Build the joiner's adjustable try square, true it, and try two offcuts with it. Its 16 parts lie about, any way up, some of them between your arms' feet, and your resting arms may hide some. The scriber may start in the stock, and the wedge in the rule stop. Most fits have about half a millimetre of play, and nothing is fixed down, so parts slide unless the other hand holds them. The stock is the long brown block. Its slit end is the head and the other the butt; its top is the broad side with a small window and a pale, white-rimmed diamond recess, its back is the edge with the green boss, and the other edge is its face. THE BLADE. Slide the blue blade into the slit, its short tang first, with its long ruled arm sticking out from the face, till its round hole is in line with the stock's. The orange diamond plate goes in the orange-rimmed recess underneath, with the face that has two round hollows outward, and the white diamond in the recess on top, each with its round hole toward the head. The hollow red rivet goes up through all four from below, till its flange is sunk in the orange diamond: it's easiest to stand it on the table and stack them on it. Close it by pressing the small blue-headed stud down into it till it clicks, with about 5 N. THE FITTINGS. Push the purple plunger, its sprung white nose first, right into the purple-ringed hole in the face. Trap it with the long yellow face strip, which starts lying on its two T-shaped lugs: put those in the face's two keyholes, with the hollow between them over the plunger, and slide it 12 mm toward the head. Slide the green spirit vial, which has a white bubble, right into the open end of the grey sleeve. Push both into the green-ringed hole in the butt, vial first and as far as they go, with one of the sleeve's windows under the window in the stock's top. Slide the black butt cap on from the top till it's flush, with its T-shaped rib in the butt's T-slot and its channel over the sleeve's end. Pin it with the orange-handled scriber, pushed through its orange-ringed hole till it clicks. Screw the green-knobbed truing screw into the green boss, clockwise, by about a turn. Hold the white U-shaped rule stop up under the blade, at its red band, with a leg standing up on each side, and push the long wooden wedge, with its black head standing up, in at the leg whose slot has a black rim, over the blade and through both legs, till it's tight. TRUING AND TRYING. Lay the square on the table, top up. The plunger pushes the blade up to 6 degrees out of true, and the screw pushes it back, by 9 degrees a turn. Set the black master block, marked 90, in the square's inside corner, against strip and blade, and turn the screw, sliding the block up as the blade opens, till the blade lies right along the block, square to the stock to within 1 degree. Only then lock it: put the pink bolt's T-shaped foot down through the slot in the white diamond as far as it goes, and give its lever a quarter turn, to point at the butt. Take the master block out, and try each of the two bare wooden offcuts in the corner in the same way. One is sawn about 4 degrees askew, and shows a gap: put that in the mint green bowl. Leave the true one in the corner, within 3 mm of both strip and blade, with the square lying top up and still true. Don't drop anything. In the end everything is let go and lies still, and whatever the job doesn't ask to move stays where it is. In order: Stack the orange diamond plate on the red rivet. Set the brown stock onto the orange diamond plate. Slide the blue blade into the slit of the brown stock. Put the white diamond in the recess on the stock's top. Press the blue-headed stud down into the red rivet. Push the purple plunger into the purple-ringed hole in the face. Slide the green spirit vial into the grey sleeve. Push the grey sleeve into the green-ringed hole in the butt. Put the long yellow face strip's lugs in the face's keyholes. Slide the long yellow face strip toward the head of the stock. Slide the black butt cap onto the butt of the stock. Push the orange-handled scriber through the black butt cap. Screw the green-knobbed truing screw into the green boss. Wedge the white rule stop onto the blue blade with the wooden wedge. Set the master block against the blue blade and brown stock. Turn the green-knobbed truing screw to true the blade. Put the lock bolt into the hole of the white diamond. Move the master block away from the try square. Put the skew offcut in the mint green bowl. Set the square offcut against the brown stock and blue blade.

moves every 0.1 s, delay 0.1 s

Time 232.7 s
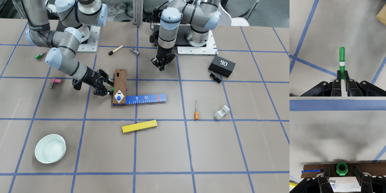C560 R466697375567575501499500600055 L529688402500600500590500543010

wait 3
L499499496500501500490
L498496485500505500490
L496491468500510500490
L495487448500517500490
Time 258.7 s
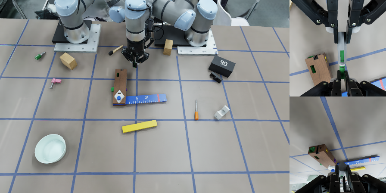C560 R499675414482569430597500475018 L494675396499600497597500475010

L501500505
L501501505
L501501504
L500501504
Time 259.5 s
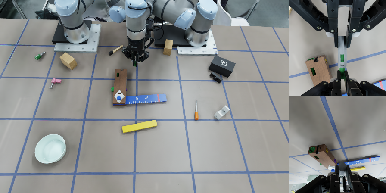C560 R499675414482569430597500475018 L495675398499600497597500475010

L501501505
L501501504
L500500503
L500500502
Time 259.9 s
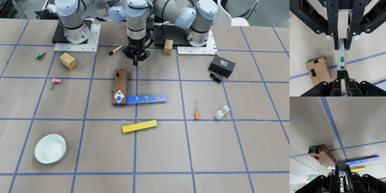C560 R499675414482569430597500475018 L495675399499600497597500475010

hold
hold
hold
L500500501500501500520
L500500500500501500520
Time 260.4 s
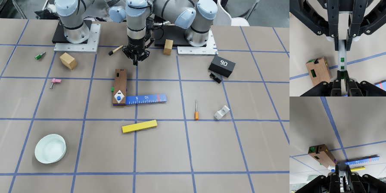C560 R499675414482569430597500475018 L495675399499600497597500475010

L500500500500501500519
L500500500500500500519
L500488500500500500509
L500475500
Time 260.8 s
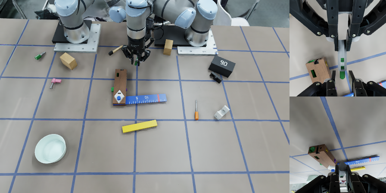C560 R499675414482569430597500475018 L495675399499600497597500475030

L500463499500500500540
L499455499500500500540
L500463499500500500540
L500474499500500500540
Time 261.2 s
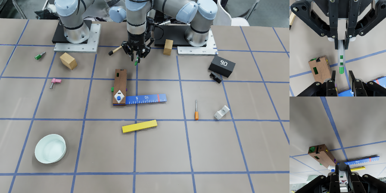C560 R499675414482569430597500475018 L495668399499600498597500475038

L500484499500500500540
L499492499499500500526
L499495499499499500518
L499497499499499500517
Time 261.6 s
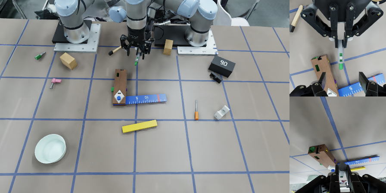C560 R499675414482569430597500475018 L495663399499600498597500474085

L499498499
hold
hold
hold
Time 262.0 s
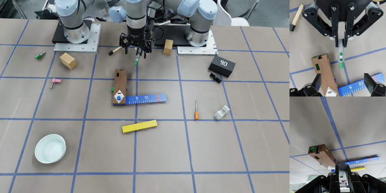C560 R499675414482569430597500475018 L495662399499600497597500475087

hold
L494507494501498500500
L479524479501493500500
L460549461502485500500
L444574447503479500500
L438589444503476500500
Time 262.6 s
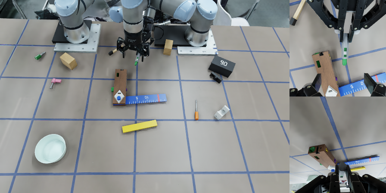C560 R499675414482569430597500475018 L489669393500600498599500483087

L446583452503479500500
L462563468502485500500
L477541481502491500500
L488523491501495500500
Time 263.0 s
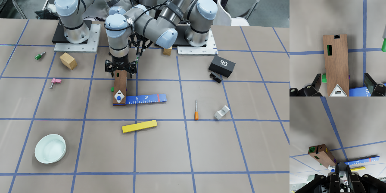C560 R499675414482569430597500475018 L477687382500600500600500499087

L494512496
L498506498
L499503500
hold
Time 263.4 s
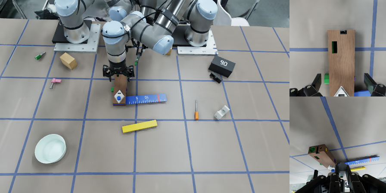C560 R499675414482569430597500475018 L475690381500600500600500501087

hold
hold
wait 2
L501503500500500500495
L501506500500500500495
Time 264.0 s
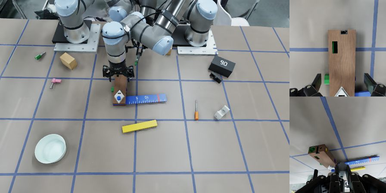C560 R499675414482569430597500475018 L475690381500600500600500502087

L501509500500500500495
L501511500
L501509500
L501509500
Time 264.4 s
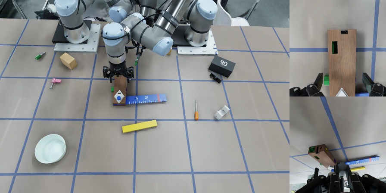C560 R499675414482569430597500475018 L475692381500600500600500501082

L501509500
L501509500
L501509500
L501508500
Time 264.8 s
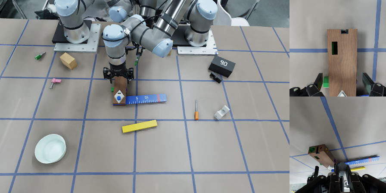C560 R499675414482569430597500475018 L475693381500600500600500501082

L501508500
L501507500
L501507500
L501506500
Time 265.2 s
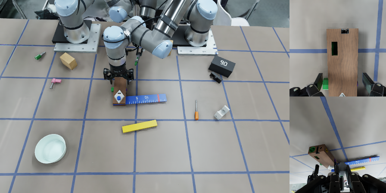C560 R499675414482569430597500475018 L475695381500600500600500501082

L501506500
L501506500
L501505500
L501505500
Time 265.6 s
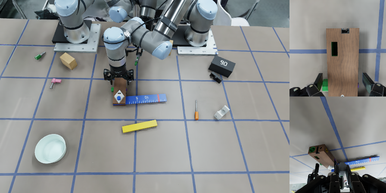C560 R499675414482569430597500475018 L475696381500600500600500501082

L501505500
L501505500
L501505500
L501505500
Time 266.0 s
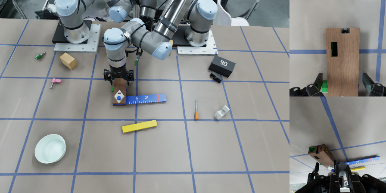C560 R499675414482569430597500475018 L475697381500600500600500501082

L501505500
L501505500
L501504500
L501503500
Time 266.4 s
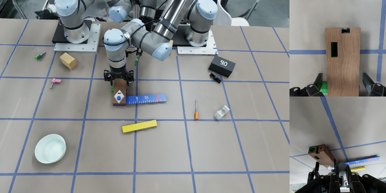C560 R499675414482569430597500475018 L475698381500600500600500501082

L501502500
hold
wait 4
L500500500500500500460
L499500500500500500460
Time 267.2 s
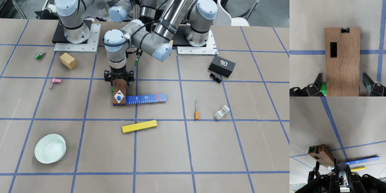C560 R499675414482569430597500475018 L475699381500600500600500502082

L499500500500500500460
hold
L499500500500500500460
L500500500500500500460
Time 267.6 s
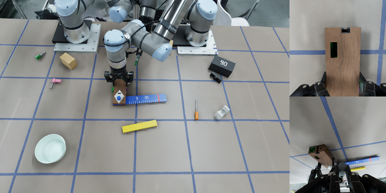C560 R499675414482569430597500475018 L475699381500600500600500502063

L500500500500500500460
L500500500500500500460
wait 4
L500482500
L500465500
L499447500
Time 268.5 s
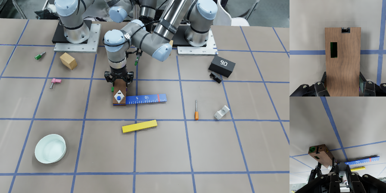C560 R499675414482569430597500475018 L476698382500600501600500502063

L498434498
L499446499
L499461499
L499477500
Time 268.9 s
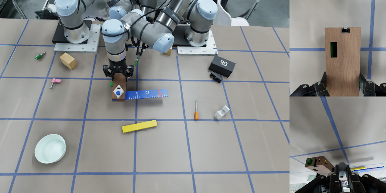C560 R499675414482569430597500475018 L476686381500600501600500502063

L499487500
L499492499
L499495499
L499496499
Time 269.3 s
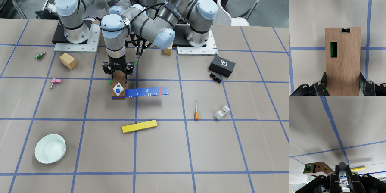C560 R499675414482569430597500475018 L476682382500600501600500502063

L499498499
hold
hold
hold
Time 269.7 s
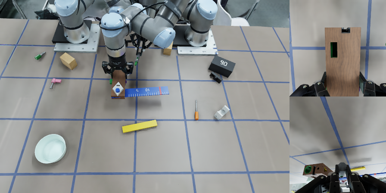C560 R499675414482569430597500475018 L475681381500600500600500502063

hold
L498498496500502500490
L494491485500505500490
L489481468500511500490
L484469449500518500490
L480457432499524500490
L479446419499529500490
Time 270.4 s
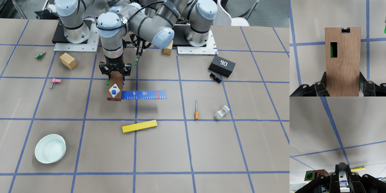C560 R499675414482569430597500475018 L472677375500600500600500493063

L480438413499533500490
L484434412499534500490
L489434417500534500490
L494438426500531499490
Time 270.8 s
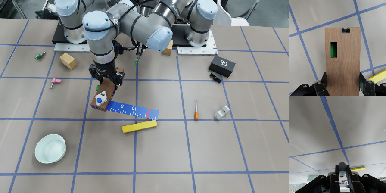C560 R499675414482569430597500475018 L467662355499600499595501468063

L498447439500527499490
L500461455500520499490
L501475471500514500490
L501487483500508500490
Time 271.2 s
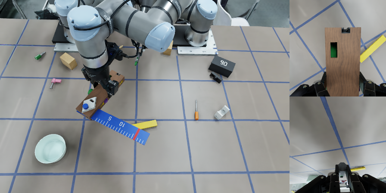C560 R499675414482569430597500475018 L465649339499600499585500447063

L501494491500504500490
L501498496
L501500498
L501501499
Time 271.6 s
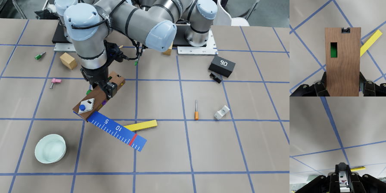C560 R499675414482569430597500475018 L465646336499600499582500443063

L501502499
hold
hold
hold
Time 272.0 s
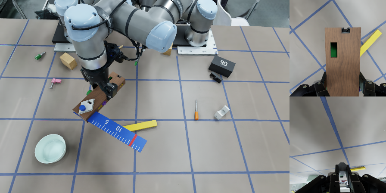C560 R499675414482569430597500475018 L465646336499600499582500443063

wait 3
R496490491500502500490
R484465468501506500490
R463430440501512500490
R437395417501518499490
R443408429500516499490
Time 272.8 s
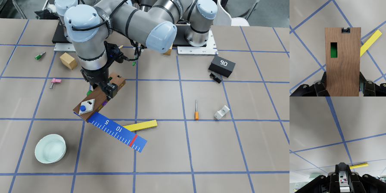C560 R495668408478569431596501471018 L466647336499600499582500443063

R423396430500518499490
R440423452500513500490
R430420458499513500490
R438432469499511500490
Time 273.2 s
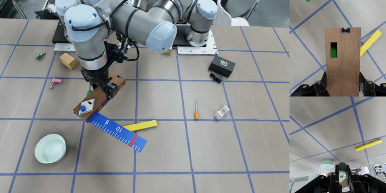C560 R477642389469570435590500456018 L466647336499600499582500443063

R452449478499508500490
R468467487500505500490
R482481493500503500490
R491490497
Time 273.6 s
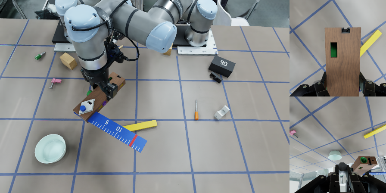C560 R466631385464569437587500451018 L466647336499600499582500443063

R496495499
R499497500
hold
hold
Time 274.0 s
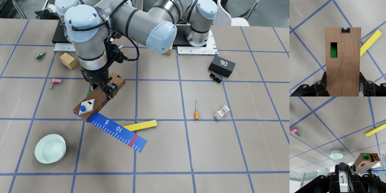C560 R465630384464569437587500450018 L466647336499600499582500443063

hold
hold
R514502493500502500490
R544507479500505500490
R574516468500509500490
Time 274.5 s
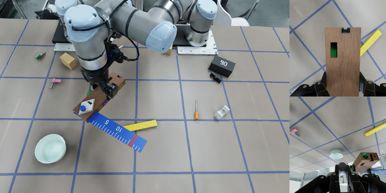C560 R467629383464569438586500449018 L465647336499600499582500443063

R582521466500509500490
R566519473500508500490
R545515483500505500490
R525510491
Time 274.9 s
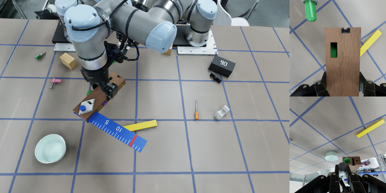C560 R483633376460569440583499444018 L465647336499600499582500443063

R512505496
R506503498
R502502499
hold
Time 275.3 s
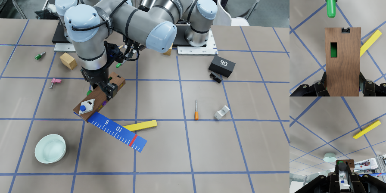C560 R487634375459569441582499442018 L465647336499600499582500443063

hold
hold
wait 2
R499511499
R497531497
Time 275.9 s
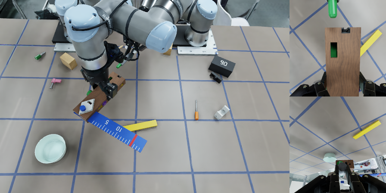C560 R488635374459569441582500442018 L465647336499600499582500443063

R496541496
R497536496
R497526498
R498515499
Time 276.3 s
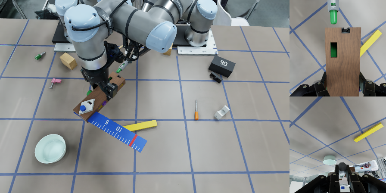C560 R487642374459569441582500442018 L466647336499600499582500443063

R499508499
R500504500
R500502500
hold
